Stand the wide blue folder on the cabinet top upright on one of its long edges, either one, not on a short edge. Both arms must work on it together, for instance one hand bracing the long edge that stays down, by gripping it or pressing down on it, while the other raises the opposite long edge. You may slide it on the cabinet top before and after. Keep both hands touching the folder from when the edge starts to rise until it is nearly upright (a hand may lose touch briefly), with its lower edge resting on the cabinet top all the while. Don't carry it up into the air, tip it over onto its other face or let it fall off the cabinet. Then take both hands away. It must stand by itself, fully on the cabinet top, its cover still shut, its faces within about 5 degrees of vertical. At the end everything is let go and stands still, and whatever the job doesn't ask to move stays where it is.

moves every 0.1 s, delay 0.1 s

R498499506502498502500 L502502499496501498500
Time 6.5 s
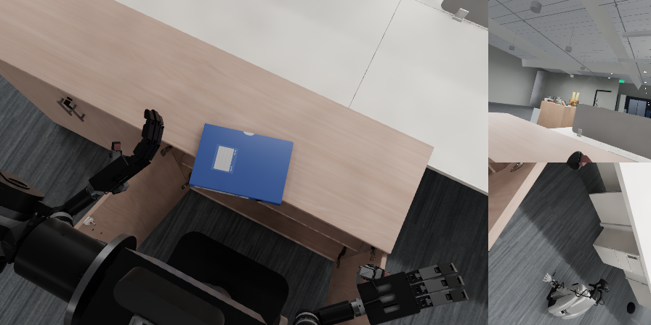C573 R617823258545534582587502451117e570819163 L404824369536561570472579446122e301790300

R496498511503496504500 L504504499491502496500
R496498512503495504500 L504503499491503496500
R498499509503497503500 L502502499494502497500e497498486
R498498508503497503500 L502502499494502498500e498500481
R495497511503496504500 L503504497491502497500
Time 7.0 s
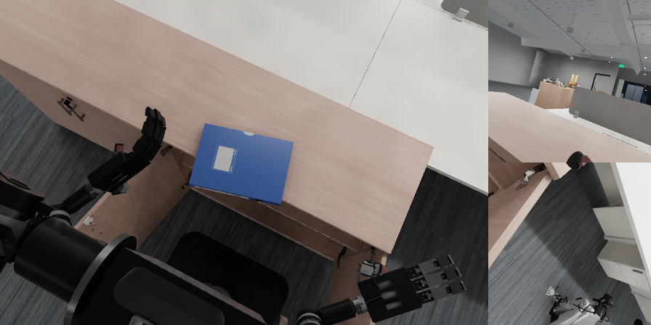C573 R615823263537533587590510458117e571819164 L406826369542568560474573437122e300789298

R495497512503496504500e496500499 L504503497490502496500
R497498508503497503500e494499498 L503502498493501497500
R496499507502497504500 L502502497494501497500e498499490
R494498510503496504500 L504503496491502496500e497498489
R494497512504496504500 L503504495490502496500
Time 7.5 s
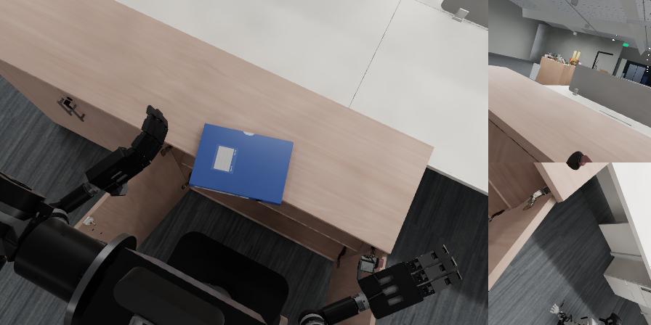C573 R613822269529530591592519465117e570819164 L408827367549573547476563427122e298787295

R496498508502497503500 L502502497494502497500
R496497507502497503500 L503501497494502497500
R494497510503496505500e495499498 L504502495491502496500
R493497511504496505500e493499498 L504502495490502496500e497497494
R495499506502497504500 L503501496494501498500e499499492
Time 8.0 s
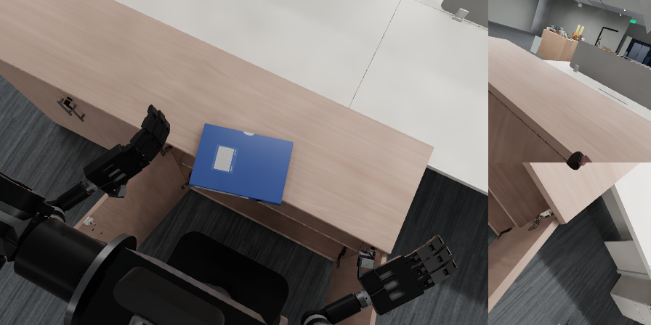C573 R609820274520527594592528473117e570819164 L410829365556576533477552418122e297785295

R495498507502497504500 L502501495494500498500
R493497509503497504500 L504502494490501496500
R492496510503496505500 L504502494490502495500
R495497507502497504500 L503501495494502497500
R495497507502497503500e493499498 L503500495494501498500e499499494
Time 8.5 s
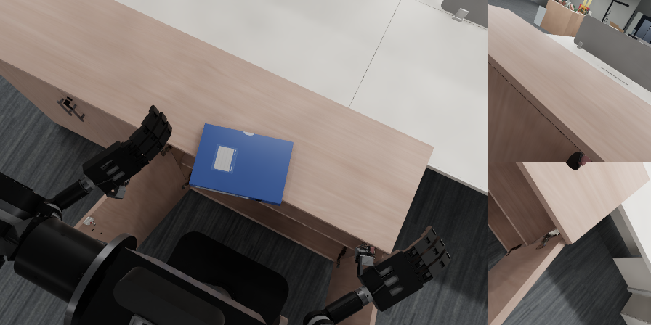C573 R606819279512524596591536480117e570819165 L412830362561576520477541412122e295783294

R492497509503496504500e491499498 L504501493491501496500e499498491
R491497509503496506500 L504501492490501495500
R494498506502498504500 L503501495493501497500
R495497506502498503500 L503500495493501498500
R492496508503496505500 L504500492491501496500
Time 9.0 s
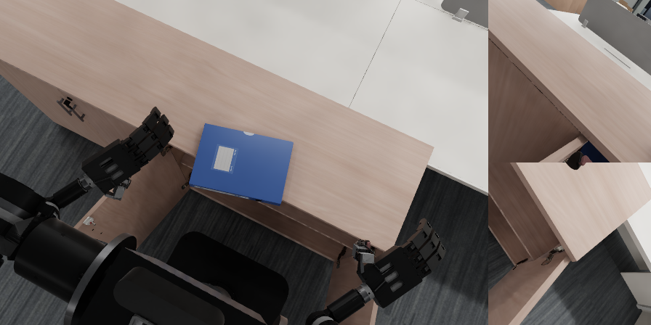C573 R602818283504520598589544487117e568819165 L414830358566574507478528407122e294781292

R491496509503496506500e495499499 L504500491490501495500
R494497506502497504500e491499499 L502500494494501498500e499499492
R493498505502498504500 L502500494494501498500e500500490
R491497507502497505500 L503500492491501496500
R490496508503496505500 L504499491490501495500
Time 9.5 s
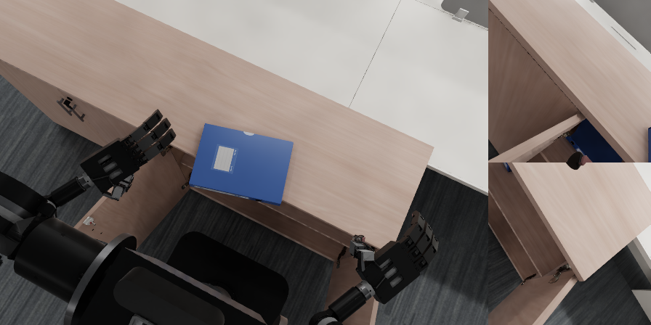C573 R598816287496515599585552495117e567818165 L416830354571570494477515404122e294780290

R494497505502497503500 L502500494493500497500
R494497505502498504500 L502500494493500498500e500500492
R491496507503497506500e492499500 L504499491491501496500e500500491
R490496508503496506500e491499500 L504498490490501495500
R493498504502498504500 L502499494494500498500
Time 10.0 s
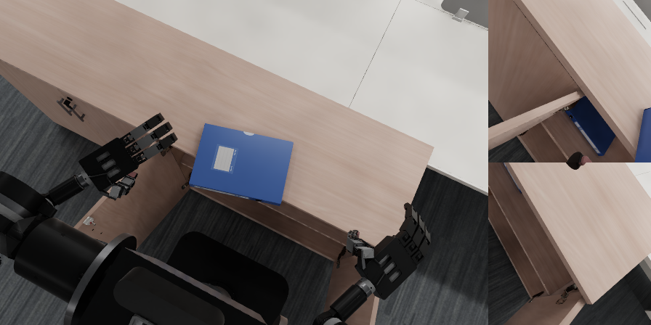C573 R593814291489510599580560503117e566819166 L418830350576562482476500403122e293779288

R493497504501498504500 L502499494494500498500
R490496506502496505500 L504499490490501495500
R490495507503496506500 L504498490489501495500
R494498504502498504500e492499500 L502499495494500498500e502501490
R493498504502498504500e490499499 L502498494494500498500e502502488
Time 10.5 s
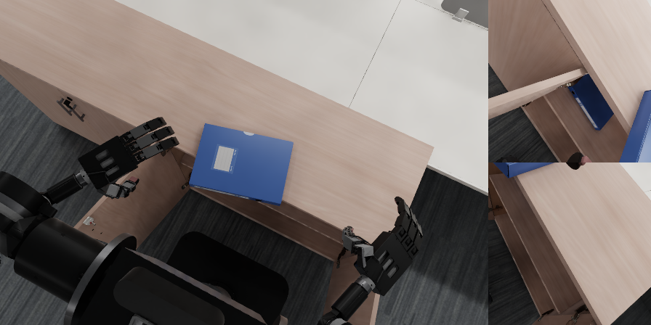C573 R588812294482504598574567510117e567819167 L419829346579554472475487404122e292778287

R489498505502497506500 L503498491490500496500
R489496506502496506500 L504497490489500495500
R494497503501498504500 L502498494494500497500
R494497503502498504500e493499499 L502498494494500497500
R489497505503496506500e493499499 L503498491490500496500e503502488
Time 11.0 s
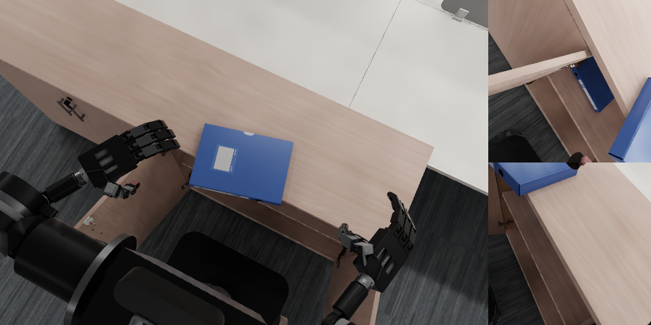C573 R584811297477499597567573516117e565818168 L421828342582544464473475407122e293778284

R488497505502497507500 L503497491489500496500e504503484
R494498502501498503500 L502498495494499498500
R493498503501498503500 L502498495493500497500
R490497504502497506500 L503496491489500495500
R489496505503496507500 L503496492490499496500
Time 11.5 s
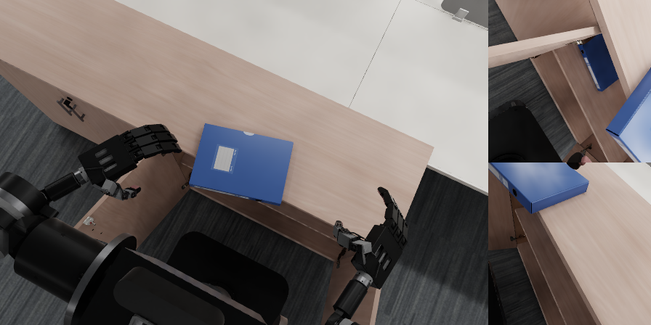C573 R578809299472493596558578522117e564818168 L422826337585531458471461413122e294778281

R489497504502496507500e494499499 L503496491489499496500
R488498503502497507500e490499499 L503496491488500495500
R489498503502497507500 L503496492489500495500
R488498503502496507500 L503496493490499496500
R488498503502496507500e497499498 L503495492489499496500
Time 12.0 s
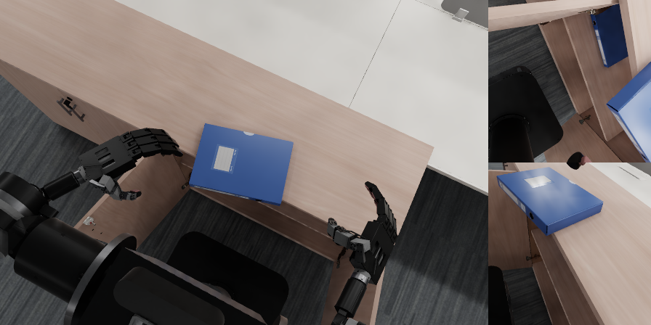C573 R572808301467485593545584530117e564818168 L424824333588515454468446422122e291775285

R490499502502497506500e494499498 L503495493490500496500
R490499502502497507500 L502496494489499495500e500499498
R487499502502496508500 L502495494488499495500e500500497
R490499502502497506500 L502496495490499496500
R490500501501497506500 L502495495489498495500
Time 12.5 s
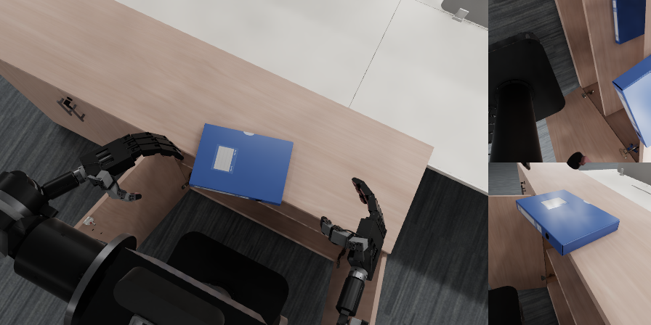C573 R565807302463476590531588536117e564818167 L425822329589497454464434434122e290773288

R487500501502496508500e496499497 L503495494487498495500
R491500501502497506500e494499497 L502496496490499496500
R491501500501497507500 L501496497490499496500
R487500501502496509500 L502495496487498495500
R491501501501497506500 L502496498491499496500
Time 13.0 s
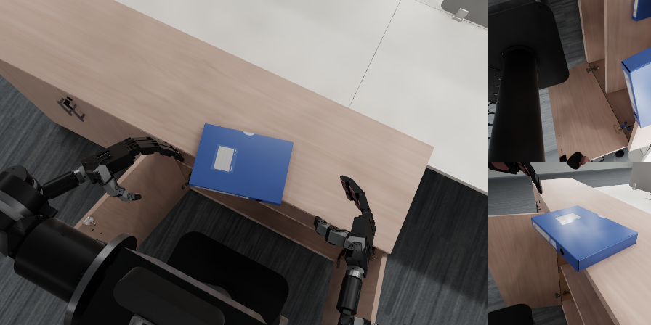C573 R559806303461468586517590541117e564818165 L427819326589479459459424449122e290772290

R491502499501497506500 L501496499490498496500
R488501499502496509500e501499494 L501495498486497495500
R491503499501497506500e497499496 L501497499491499496500
R492502499501497507500 L501497500491498496500
R489502499501496509500 L501495500486497495500
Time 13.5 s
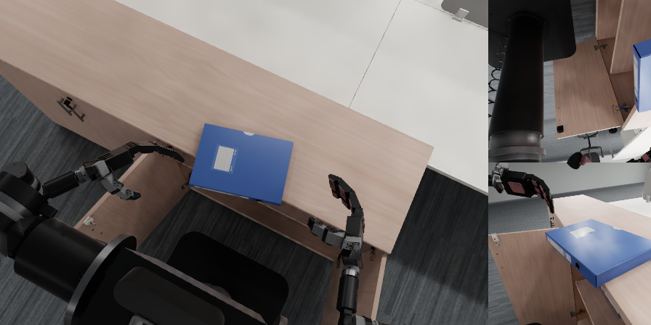C573 R554807303460460583502590544117e566817163 L427817325588465468454419464122e290772291

R492503499501497506500 L501497500490498496500
R493503498501497506500 L500498502492498497500e501502498
R492503498501497507500 L500497501489498496500
R492503498501497506500e503499496 L500496502489497495500
R492503498500497506500 L500497503491498496500
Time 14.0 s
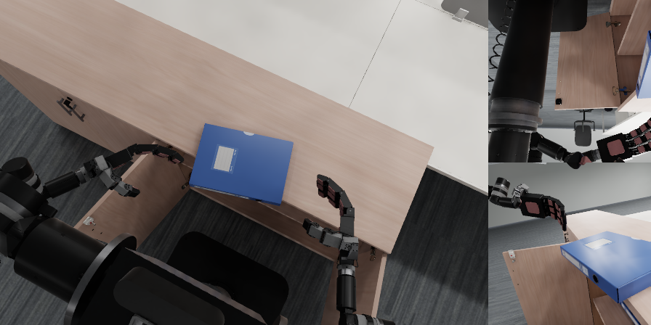C573 R549808302461453579487588546117e571817161 L428815326586453481449417479122e290772292

R494503498500498506500 L500498503491498497500
R495503498501498505500 L500499503492498497500
R494503498500497505500 L500498502493498497500
R495503498500498505500 L500498502494498497500
R496503498500498504500 L500499503494498498500
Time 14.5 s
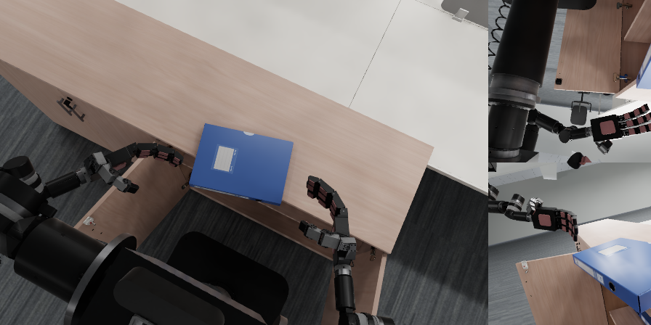C573 R546809301463448577476586546117e574817159 L428813327583445492444418489122e290772293

R496503498500498503500 L500500503494498498500
R497502498500499503500 L500499502495499498500
R497502498500499503500 L500499502496499498500
R497501499500499503500 L499499502496499498500
R498501499 L499500501496499499500
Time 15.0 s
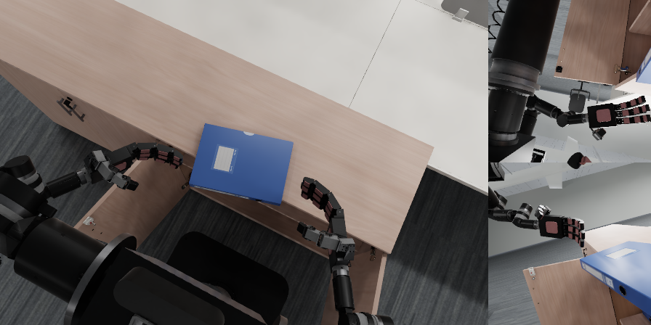C573 R544810300464446576469584545117e576816159 L427813328581441500441419496122e290772294

R498502499500499502500 L500500502497499499500
R498502499500498502500 L500499502497499499500
R499501499500499502500 L500500502497499499500
R499501499500499502500 L500500501497499499500
R498502498 L500500501497499499500
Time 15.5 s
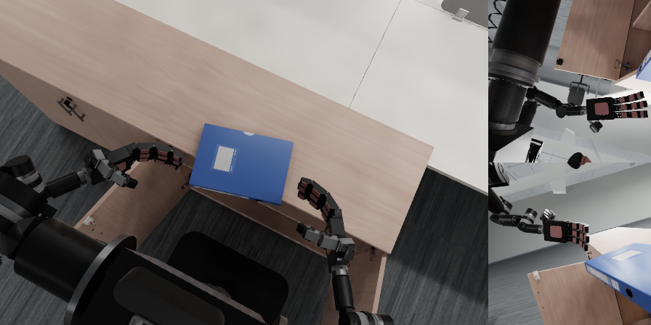C573 R543811300465444575465582545117e579816158 L427813329580440505440420500122e290772294

R498501499500499502500 L500499502498499499500
R498501499 L499499502497499499500
R498502499500499502500 L499500502497499498500
R498501498 L500500502497500499500
R498501498500499502500 L500500502497499499500
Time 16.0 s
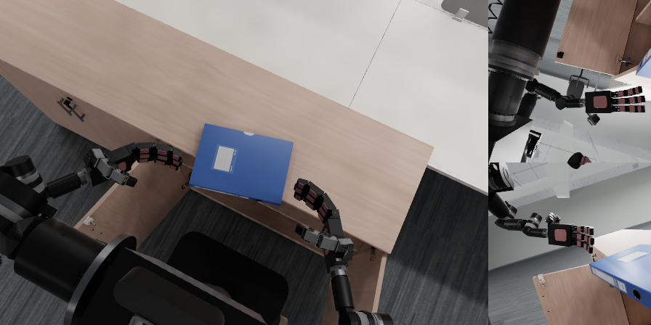C573 R542811299466443575461581544117e581816158 L427812330578439509438421503122e290773294

R498501499 L500499502498499499500e501501498
hold
hold
hold
hold
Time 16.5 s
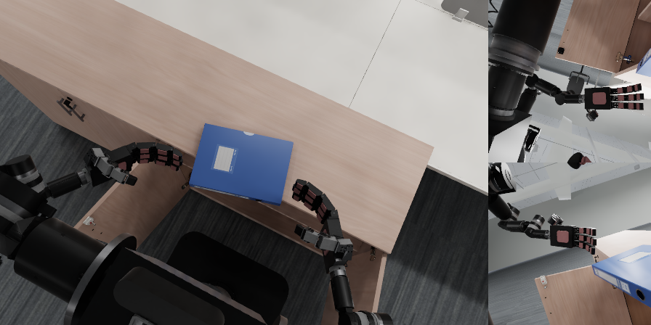C573 R541812299466442574460580544117e582816158 L427812331578438512437422504122e290773295

hold
R499506500500500501500 L501506499
R498512500 L502512499
R497514499 L502513499
R497513499 L502512499
R497513500 L503512499
R496513500 L504513499
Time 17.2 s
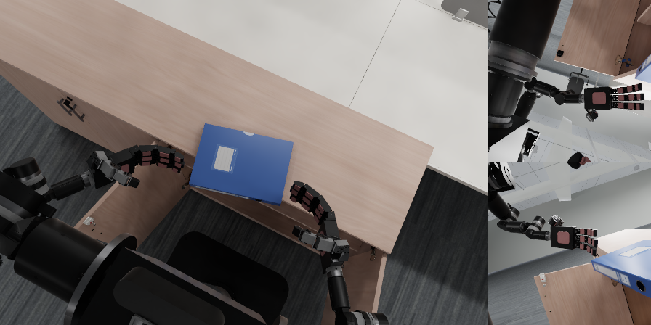C573 R540818299467442574459580544117e583816158 L428818330578438512438422504122e292777293

R495513500 L504513499499500499500
R496512501499499501500 L504511499
R493510502 L507509499
R490508502 L510508498
R494504501 L507504498
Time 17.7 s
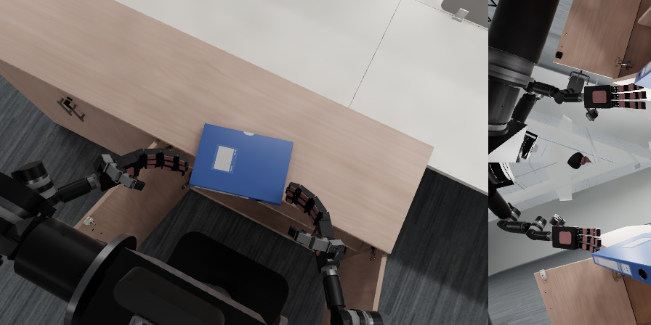C573 R537824300466442574458580543117e583816158 L431824330577438512437423505122e295782292

R493502501 L507500498
R490500502 L510500498
R489500500 L510500496
R489500498 L509499493
R489500497 L509499492
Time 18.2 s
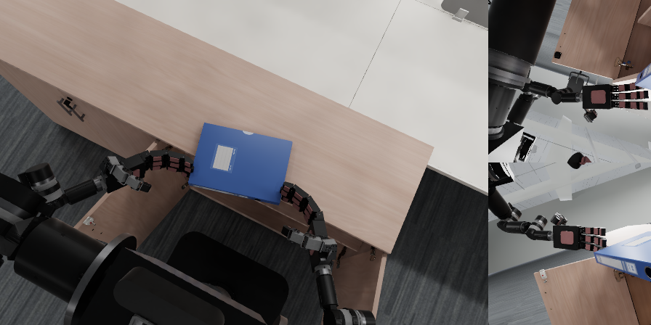C573 R532825300466442574458580543117e578817159 L435825328577438512437422505122e298786292

R489500496 L509499492
R495500492 L508499496
R501500488 L507500501
R502501491 L505500501
R502501491501500500500 L505500502
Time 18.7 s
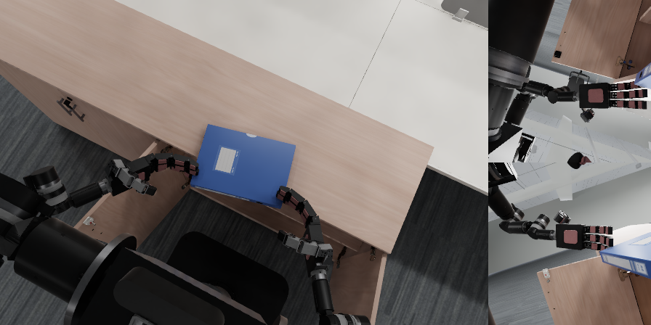C573 R530824296466442574458580543117e576816155 L439825326577438512437422505122e300789292

R502501488 L507500503
R503501487 L509500503
R503501487 L509500503501500499500
R503501486 L509500503
R502501487 L509500503
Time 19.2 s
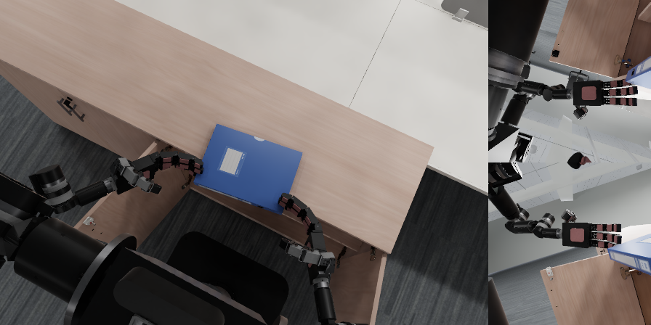C573 R531825290466441574458579544117e579813150 L443825328577437512437423504122e303791294

R502501488501500500500 L509499503
R502501487 L510500503
R502497493500500501500 L506496503499500498500
R502493499500501502500 L501491502
R504487501500502504500 L499487504497499498500
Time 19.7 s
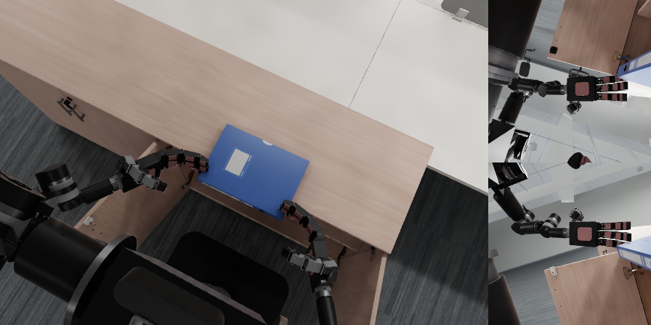C573 R533824285467440573457579545117e581811145 L447824329576436512435424505122e305794296

R505482502499501505500 L499482506495498497500
R507477505499502506500 L500477508495498497500
R509473506500503507500 L500473510494498496500
R510472508500502508500e497502504 L501471513494498496500
R511472510500502508500e498503508 L501471515494498496500
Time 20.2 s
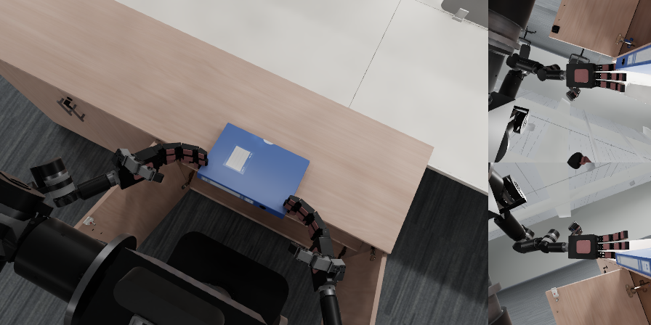C573 R536812287477438575450574546117e577811145 L447813334572434522431429510122e304791301

R509471512500501504500 L504471514497499498500
R507472513 L506473513
R508473514 L507473514
R508475516 L508475515e505499517
R509477517 L509478516e507501515
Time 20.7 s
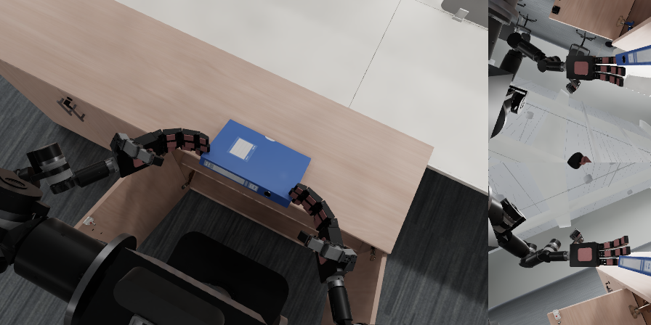C573 R541798294481438576447571546117e575814153 L449798341570433525429430512122e304788311

R509479516 L509479517
R504483513499500501500 L509483511498500500500
R500486511497500501500 L508486506497500501500
R500491506 L505491502
R500496502 L502496501
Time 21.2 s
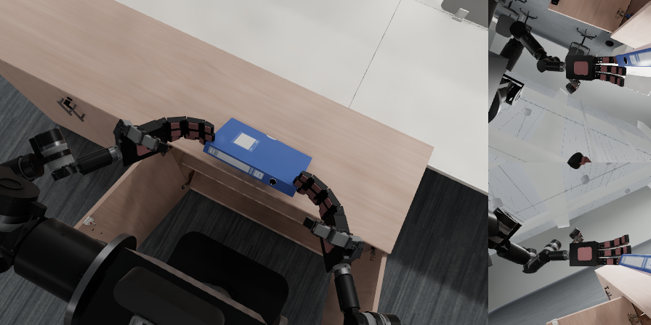C573 R543790301482439577446572544117e573818164 L454790347571435527430430513122e307788319

hold
hold
hold
hold
R507490513495500503500 L507490513494500503500
R514480527490500506500 L514479526489500505500
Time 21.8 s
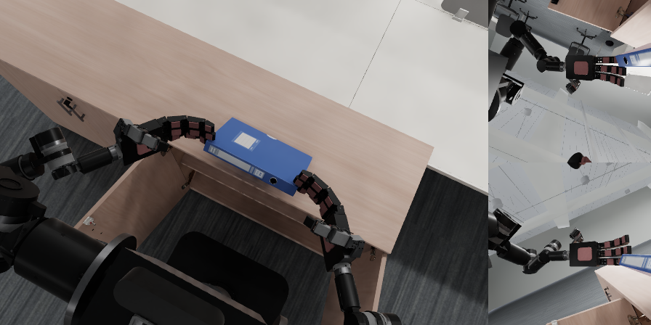C573 R544789302482441579445572542117e573818167 L455789349571436529431429515122e308788321

R513480523493501504500 L512480522493500503500
R508487514497501502500 L508488514496500502500
R505492511497500502500 L507492511496501502500
R505493511496500502500 L507491511497501501500e513506507
R506492512496500502500 L506492510497500501500e513508505
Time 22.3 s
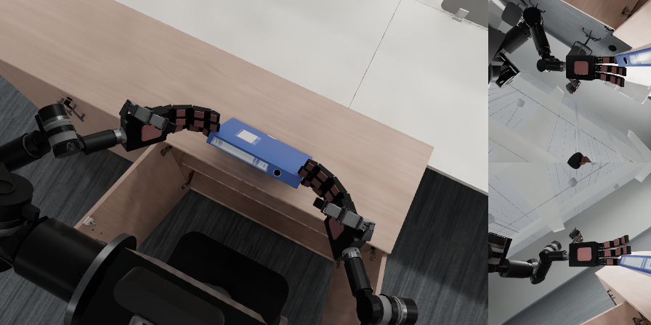C573 R549782312486450585441573534117e573819187 L460782358575445535435427524122e315787333

R506492512497500502500 L506493510495499502500
R504494507 L504494507497500501500
R504495507498500502500 L504494507498500501500
R505495510496500502500 L506495510497500502500
R506494511497500502500 L507493511497501501500
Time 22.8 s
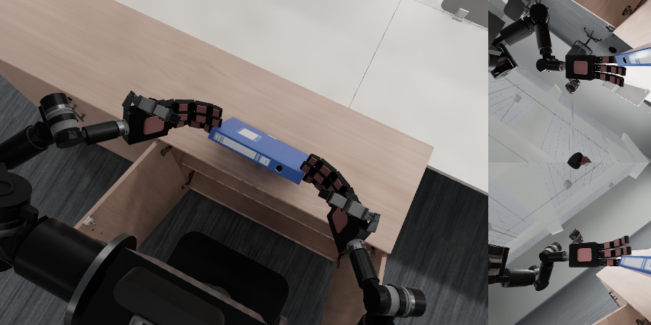C573 R552780317488454588438573529117e575818197 L462780363577450539438427528122e321789337

R506494512497500502500 L506494511496500501500
R506494511496500502500e501494523 L506494510496500502500e515504508
R506493511497500502500 L507493510496500502500e517504509
R503495508 L505494507
R503496508498500501500 L505495507498500501500
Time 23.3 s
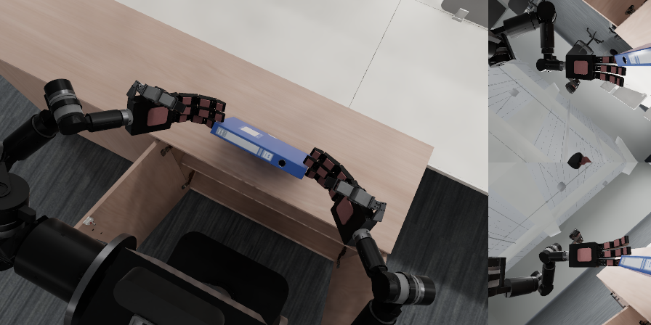C573 R555777322490460591436572525117e577815209 L465777369579455543440427533122e328789342

R505496511496500502500 L506496510497500502500
R506495512496500502500 L506495511497501501500
R507495512496500502500 L507495511496501502500
R507495512497500502500 L507495512496500502500
R506495511497500502500 L507494511496500501500
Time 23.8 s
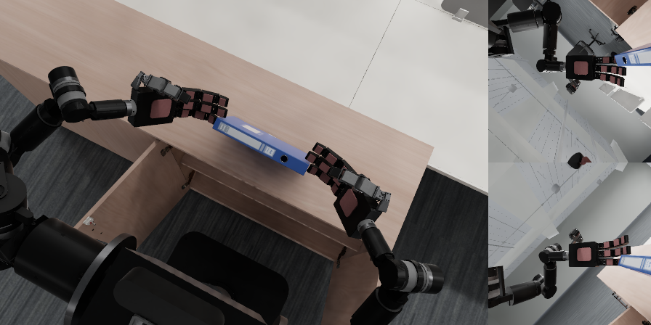C573 R558775328491466594433572520117e580812218 L468775375580461545443427538122e334788348

R503497507 L505496507
R504497508498500501500 L505497507498500501500
R506498511496500502500 L506498510497500502500
R506497512496500502500 L507496512496500502500
R506496512497500502500 L507496512496500502500
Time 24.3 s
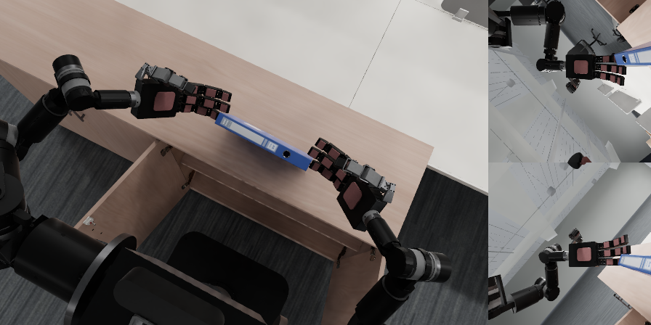C573 R561774333492471595431571516117e582808225 L471773380581466547445428542122e340786352

R506496512497500502500 L507496511496500502500
R506497512496500502500 L507496511496500502500
R504498508497500502500 L505497507
R504498508498500502500 L505498507498500501500
R506498511497500502500 L506499510497500502500
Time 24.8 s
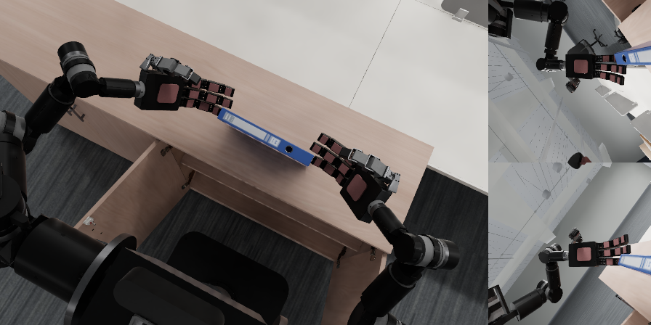C573 R564773339493477597428569511117e585804233 L474772386582472550447429546122e346784357

R506498512497500502500 L507498512496501502500
R506498513497499502500 L507497512496501501500
R506498512496499502500 L507497512497500501500
R507498512496500502500 L507498511497500502500
R504498507 L504498506
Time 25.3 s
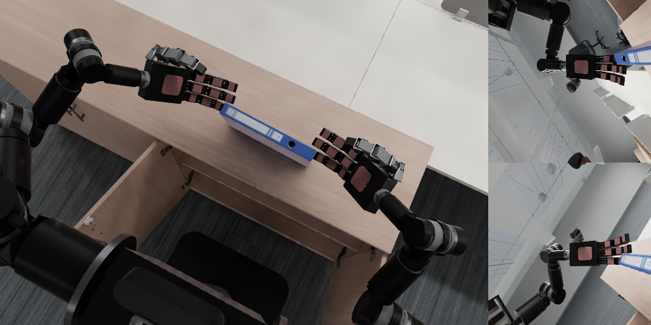C573 R567772345493483598426567506117e588799239 L478771392583478551450430551122e352781361

R503499506 L504499506498500501500e510500502
R505500509498500501500 L505500509e512500503
R505500510 L506499509498500500500
R504500509498500501500 L505500508497500501500
R504500508 L505500507
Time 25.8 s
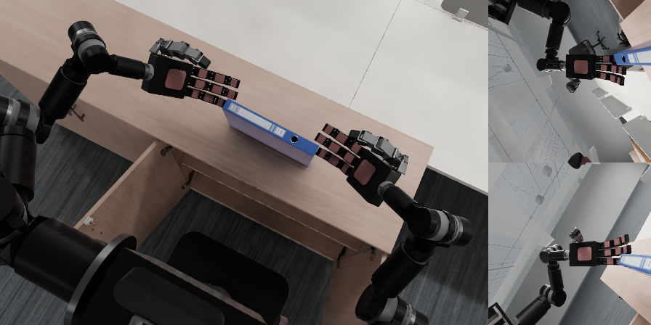C573 R570772350494487599425566504117e589795243 L480771397584482552451431554122e357780363

R504499507499500501500 L505499506499500501500
R503500506e496495506 L504499506
R502500505499500501500e496496506 L503500505499500500500
R502500505 L503500504
R502500505 L503500504
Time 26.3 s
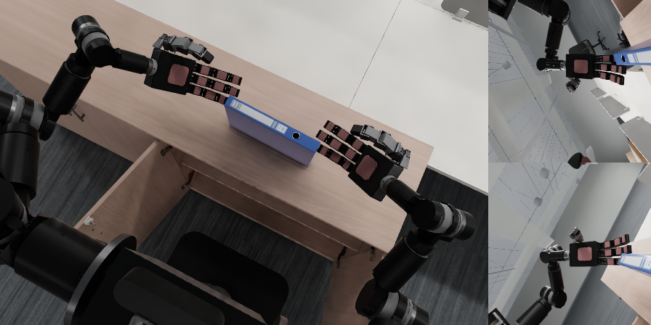C573 R571772353494489599424564503117e589792245 L482772400584484552452432555122e361778365

R502500504 L503500504499500500500
R502500503 L502500503
R502501503499500500500 L502500503
R502501503 L502500503
R501500503 L502500502
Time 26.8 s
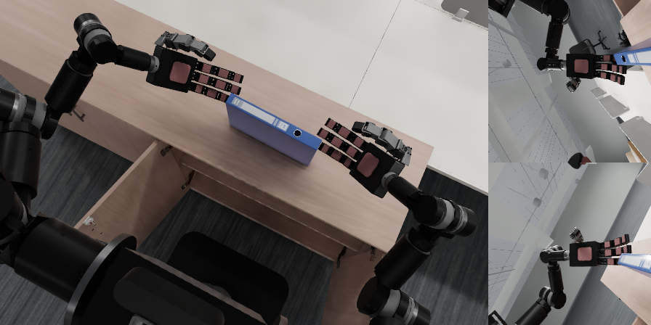C573 R572772355494489599423564502117e590791246 L483772402584484553452432556122e362777365

R501500503 L502500502
R501500502 L502500502499501501500
R501500502 L502500501
R501500502 L502500501
R501500502 L501500502
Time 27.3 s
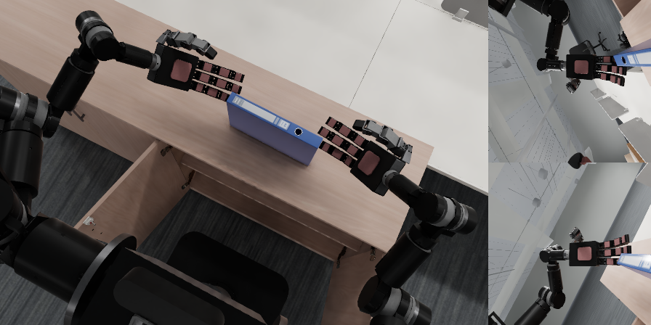C573 R573773356494490599423564502117e590790247 L484772403584485552453432557122e364776366

R501500502e495498503 L501500502
R501500502499500501500e495498504 L501500501
R500500502 L501500501
R501500502 L502500502
R501500502 L502500502
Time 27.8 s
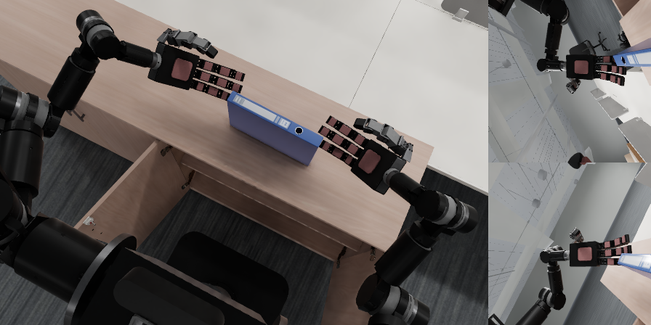C573 R574773358494490599423564502117e589789248 L484772404584485552453432557122e364776366

R501500502 L501500501
R501500502 L501500501
hold
hold
hold
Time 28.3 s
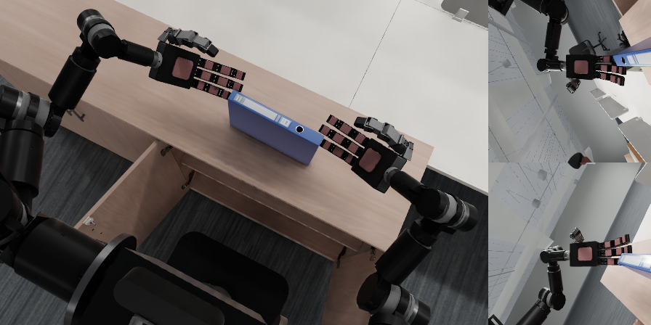C573 R574773358494490599423564502117e589789249 L485772405584485552453432557122e365776367

hold
R504502499 L498501502
R508503498 L495502506
R511502497 L492501508
R512501496 L490501507
R512498494 L489498507
R511495493 L489495506
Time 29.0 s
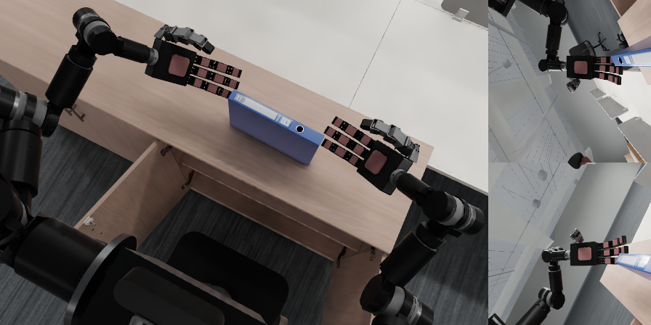C573 R579773357494490599423564502117e592789248 L481773408584485552453432557122e363775367

R509495494 L490494505
R508486489502500499500 L486485501501499499500
R509477483503500498500 L481476499503499498500
R507469477506500496500 L476469493507500496500
R504464472510500494500e500503496 L474465488510500495500
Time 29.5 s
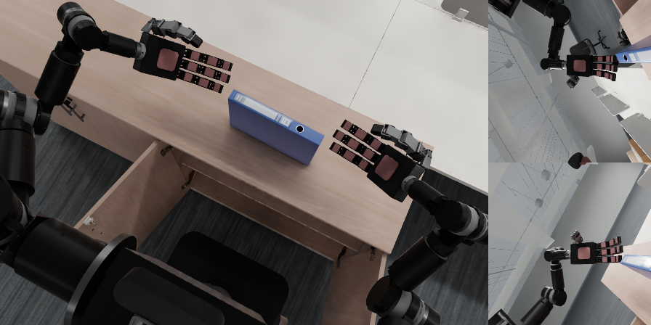C573 R583765350494487599424565504117e596788247 L473764409583482552451432554122e357774367

R502464471510501494500e498504496 L474465486510500495500
R501464472510501495500 L475465486510500494500
R500468475509500495500 L478469487509500495500e483502493
R499473478508500495500 L481474487508500496500e486502493
R499480484507500496500 L487481490506500496500
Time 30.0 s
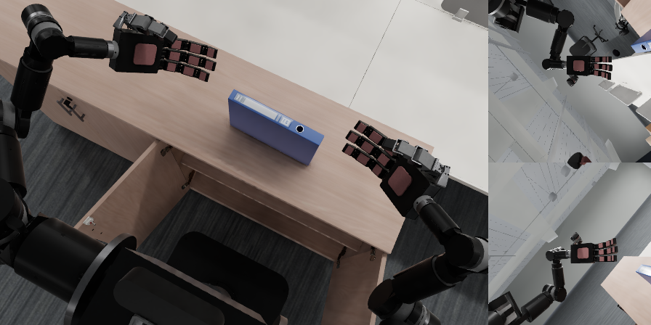C573 R584747335492470595431571516117e597789245 L460746401581464547444428541122e345773364

R499487490505500498500 L491488494504500498500
R500494495 L496494497
L499498499
hold
hold
